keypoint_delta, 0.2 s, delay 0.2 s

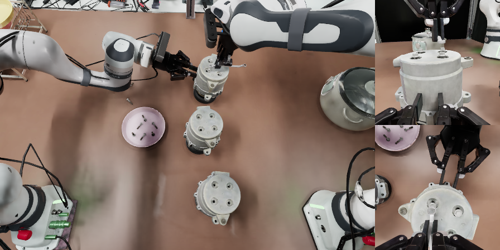R 121 609 480, -18 98 -2, -4 1 100, 7. L 40 695 509, 94 26 -20, -21 -1 -98, 27. Camera 838, 2 93 37, 100 -2 0

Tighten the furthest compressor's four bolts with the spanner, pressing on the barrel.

R502503496496500510496499496 L507499497500502496501502505
